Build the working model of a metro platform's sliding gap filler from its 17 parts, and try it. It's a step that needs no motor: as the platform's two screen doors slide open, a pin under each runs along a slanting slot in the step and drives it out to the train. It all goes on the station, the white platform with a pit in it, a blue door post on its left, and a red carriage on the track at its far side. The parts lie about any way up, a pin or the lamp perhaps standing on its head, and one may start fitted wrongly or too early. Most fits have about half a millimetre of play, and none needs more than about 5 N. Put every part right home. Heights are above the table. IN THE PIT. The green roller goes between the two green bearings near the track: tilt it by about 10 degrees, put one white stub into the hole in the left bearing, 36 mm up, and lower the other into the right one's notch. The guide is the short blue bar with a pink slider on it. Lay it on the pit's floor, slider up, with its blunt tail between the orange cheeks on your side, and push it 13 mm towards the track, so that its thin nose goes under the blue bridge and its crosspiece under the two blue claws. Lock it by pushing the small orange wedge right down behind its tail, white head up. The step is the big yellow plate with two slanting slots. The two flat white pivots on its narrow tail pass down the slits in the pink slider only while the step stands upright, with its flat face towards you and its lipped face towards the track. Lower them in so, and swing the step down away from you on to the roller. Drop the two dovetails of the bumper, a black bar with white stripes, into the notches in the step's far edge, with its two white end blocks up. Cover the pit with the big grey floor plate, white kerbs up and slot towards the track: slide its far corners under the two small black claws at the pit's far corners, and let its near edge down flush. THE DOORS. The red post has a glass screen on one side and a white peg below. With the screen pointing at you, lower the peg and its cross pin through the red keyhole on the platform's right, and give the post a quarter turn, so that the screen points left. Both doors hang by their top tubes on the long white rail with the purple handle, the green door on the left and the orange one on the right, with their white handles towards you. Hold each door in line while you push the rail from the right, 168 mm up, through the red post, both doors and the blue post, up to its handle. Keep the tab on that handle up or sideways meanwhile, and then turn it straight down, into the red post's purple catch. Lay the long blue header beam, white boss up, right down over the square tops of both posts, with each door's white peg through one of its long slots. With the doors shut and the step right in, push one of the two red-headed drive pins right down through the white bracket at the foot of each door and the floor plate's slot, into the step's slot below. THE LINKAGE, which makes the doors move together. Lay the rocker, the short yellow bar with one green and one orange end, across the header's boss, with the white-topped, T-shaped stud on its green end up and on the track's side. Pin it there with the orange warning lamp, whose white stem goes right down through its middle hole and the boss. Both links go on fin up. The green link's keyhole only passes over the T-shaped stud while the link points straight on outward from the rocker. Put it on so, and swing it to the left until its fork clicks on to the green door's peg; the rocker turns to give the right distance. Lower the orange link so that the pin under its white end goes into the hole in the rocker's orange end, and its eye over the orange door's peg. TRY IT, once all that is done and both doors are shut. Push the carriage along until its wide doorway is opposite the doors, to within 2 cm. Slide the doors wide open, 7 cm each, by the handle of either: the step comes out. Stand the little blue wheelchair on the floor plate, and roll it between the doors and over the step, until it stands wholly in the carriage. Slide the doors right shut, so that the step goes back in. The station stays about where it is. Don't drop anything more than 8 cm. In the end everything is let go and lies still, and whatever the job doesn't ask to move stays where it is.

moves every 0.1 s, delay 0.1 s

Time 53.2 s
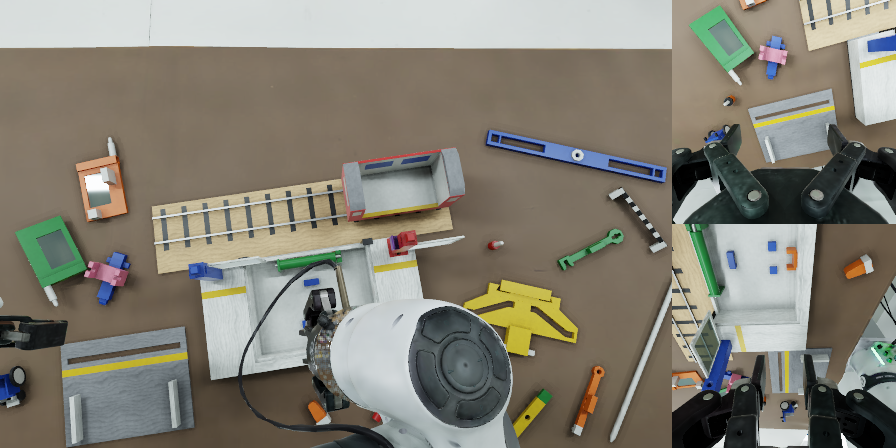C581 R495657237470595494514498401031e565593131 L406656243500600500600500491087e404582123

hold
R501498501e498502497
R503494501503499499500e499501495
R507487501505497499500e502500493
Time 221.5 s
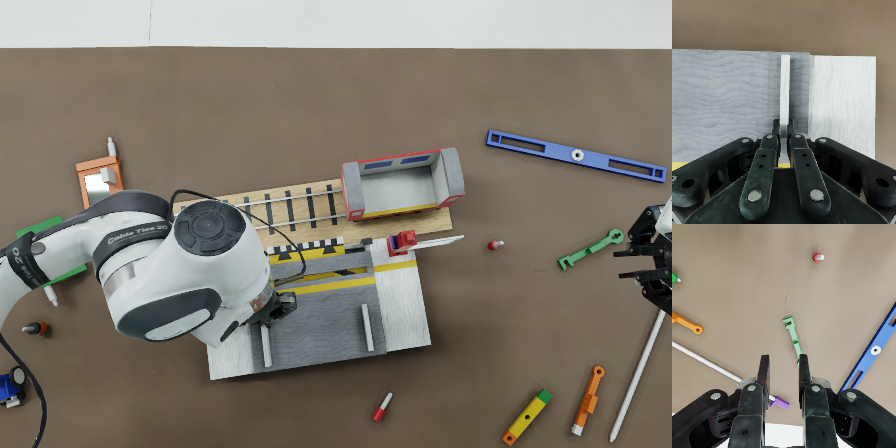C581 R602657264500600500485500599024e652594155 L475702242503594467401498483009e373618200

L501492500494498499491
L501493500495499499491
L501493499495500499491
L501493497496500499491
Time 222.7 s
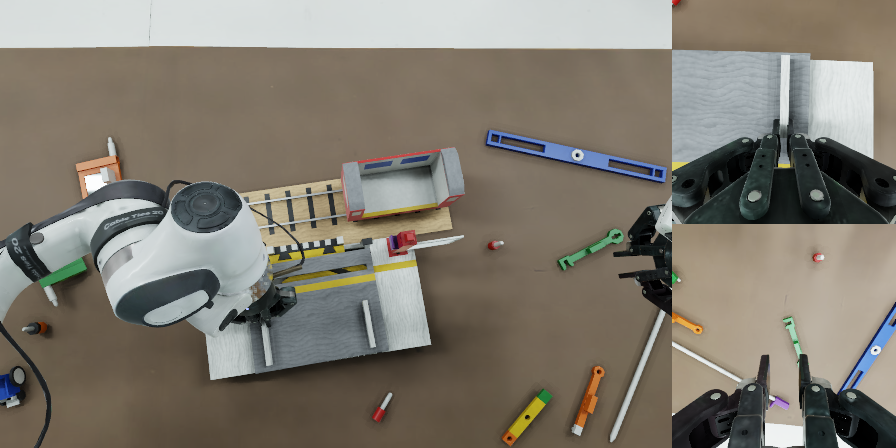C581 R602657264500600500485500599024e652594155 L476700242505592461402498481009e374619201

L500499498
hold
hold
hold
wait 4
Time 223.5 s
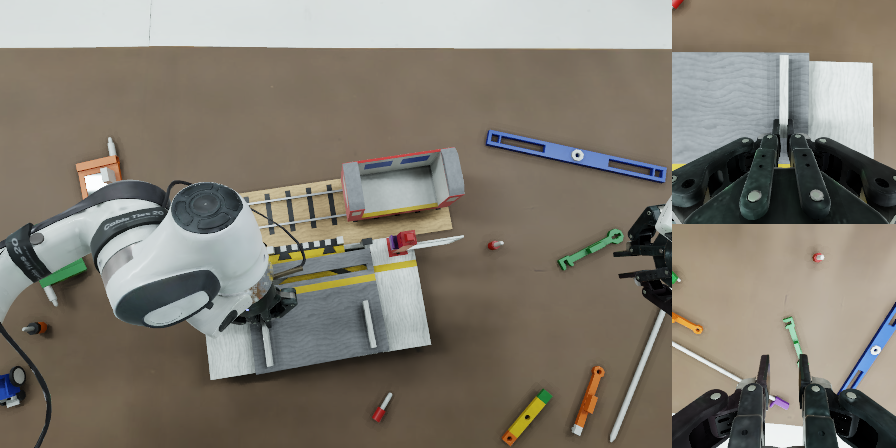C581 R602657264500600500485500599024e652594155 L476700242505592461402498482009e374619201

L498502501
L498503503
L498503505
L497503507501500500491
L497504509
L497504511
L497504513
L497504514502499500491
L497504515
L497504516
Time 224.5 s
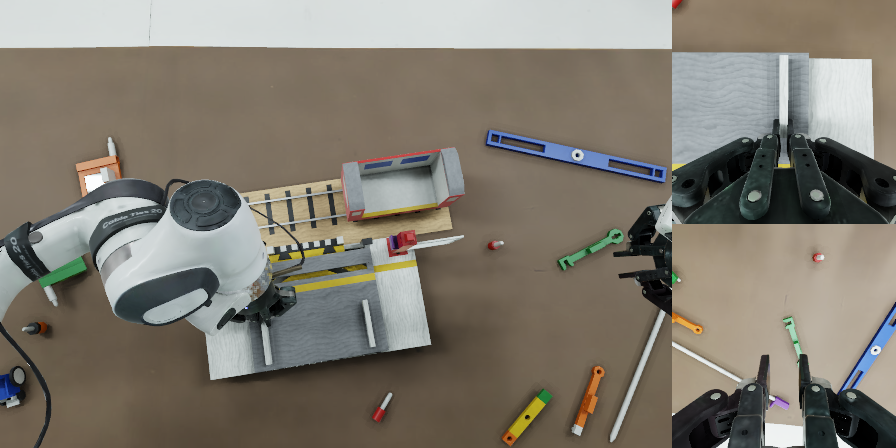C581 R602657264500600500485500599024e652594155 L475700242505592461401499483009e374619201

L497505515
L497505514
L497505512
L497505511
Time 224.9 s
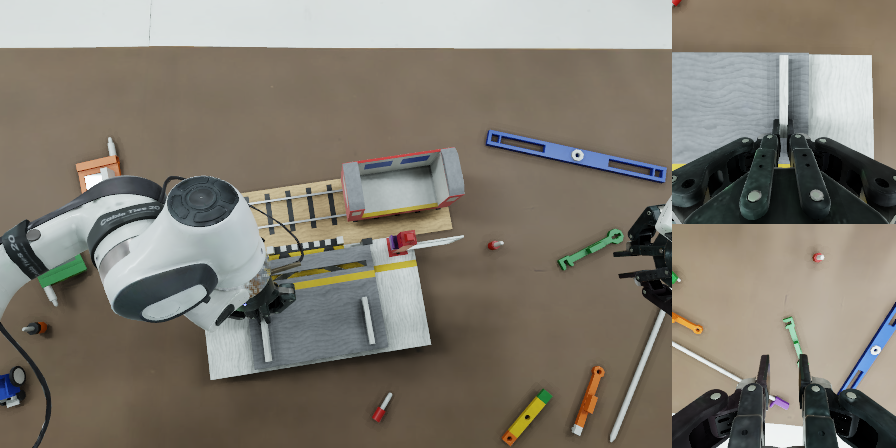C581 R602657264500600500485500599024e652594155 L475700244506592461401499483009e374619201

L497505511
L497505511
L498505511
L498504510
L499503510
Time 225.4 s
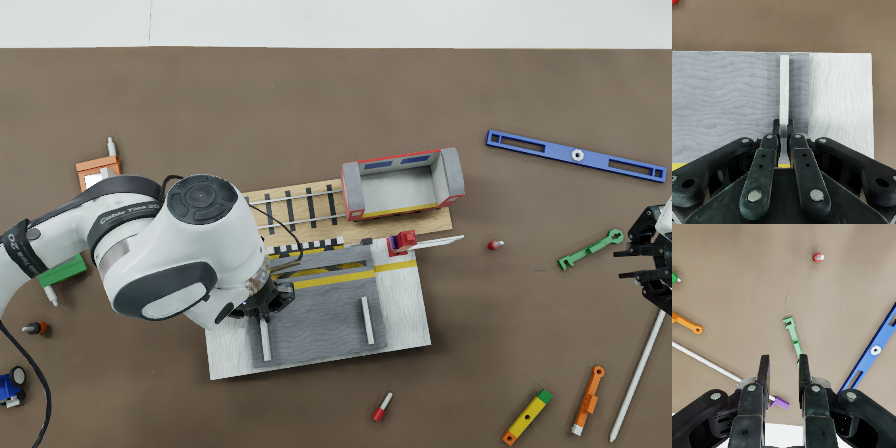C581 R602657264500600500485500599024e652594155 L475700244506592461401499483009e374619201

L499503510
L499503510
L499503510
L499503510
L499503510
L499503510
L499503510
L499503510
L499503507
L499503505
L500503503
L500502500501499501491
L500502498
L500502496
L500502496
L500502496
L500502496
L500502496
L500502496
L500502496
L500502497
L499502497
L499501498
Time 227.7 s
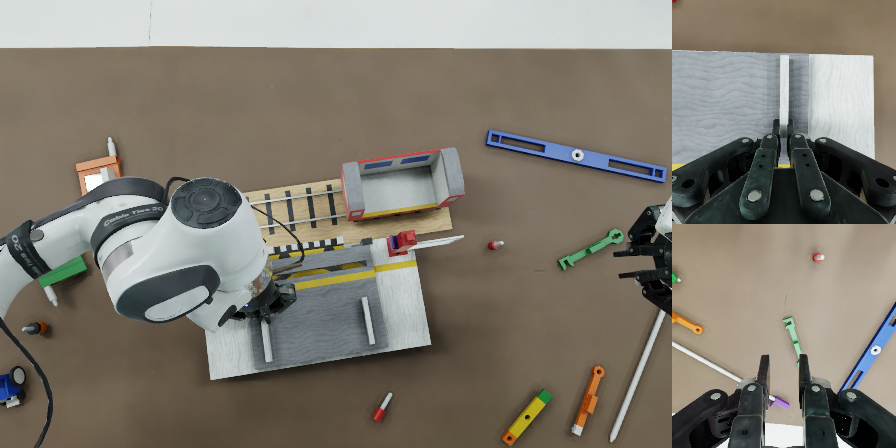C581 R602657264500600500485500599024e652594155 L475701243505592461402498482009e374619201

hold
hold
hold
L498499500
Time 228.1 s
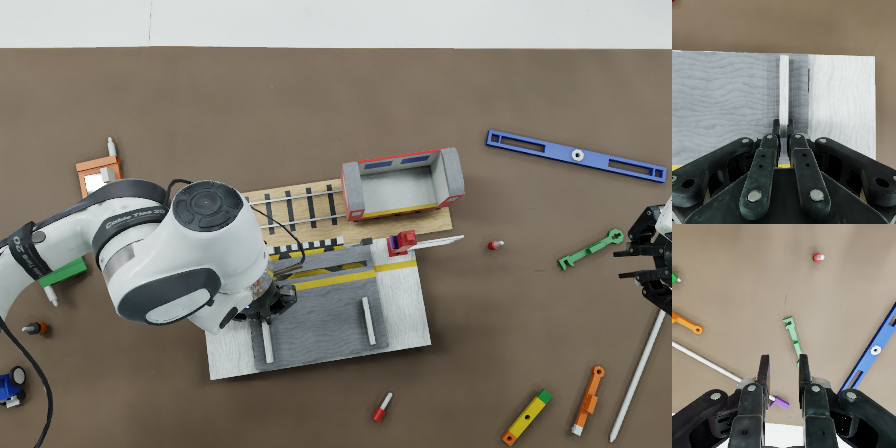C581 R602657264500600500485500599024e652594155 L475701243505592462402498482009e374619201

L498499500
L498499500
L498499500
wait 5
L497501499
L497501499500501500491
L496501498
L496501498
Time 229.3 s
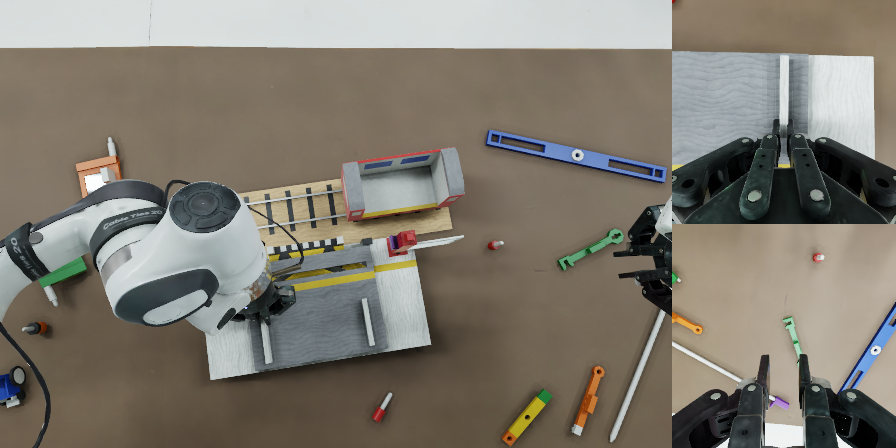C581 R602657264500600500485500599024e652594155 L475701243505592462402499483009e373619201

L497501499
L497501499
L497501499
L497501499
L498501499
L498501499
L498501499
L498501499
L498501499
L498501499
L498501499
L498501499
L498501499
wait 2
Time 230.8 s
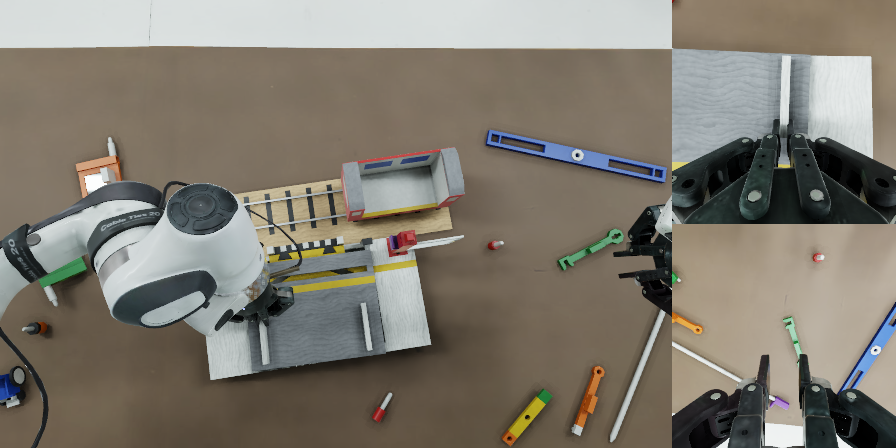C581 R602657264500600500485500599024e652594155 L474701242505592462401499483009e373619200

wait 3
L500500501
L501500501499499500491
L502500501499498500491
L502500501498497499491
L503500501498497499491
L504500501498496498491
L504499501498497498491
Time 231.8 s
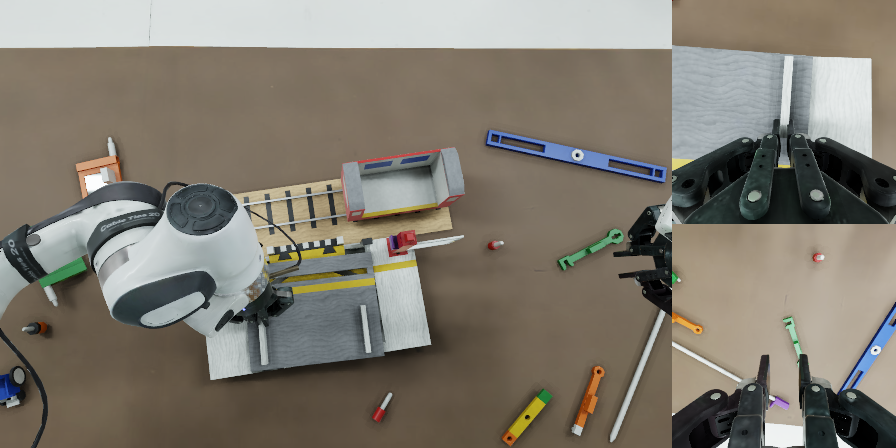C581 R602657264500600500485500599024e652594155 L474701242505592462402498481009e373619200

L503499501498497498491
L503499501498498498491
L503499501498498498491
L503499501498498498491
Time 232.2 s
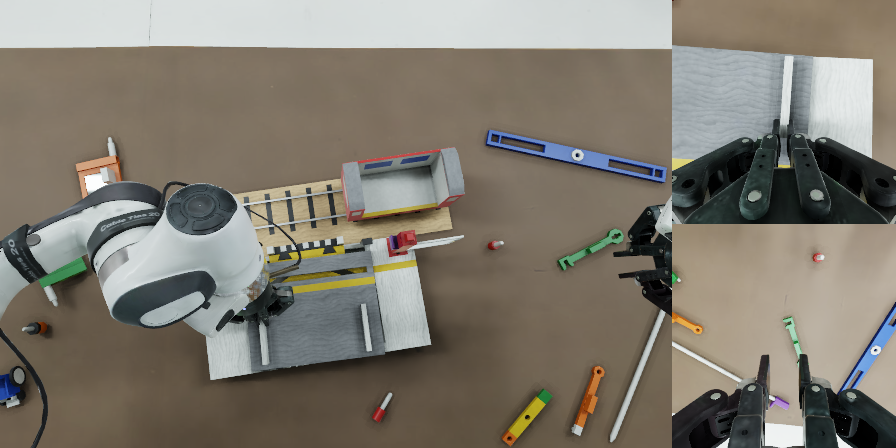C581 R602657264500600500485500599024e652594155 L475701242506592462402498480009e373619200

L503499501498498498491
L503500501498499498491
L502500500
hold
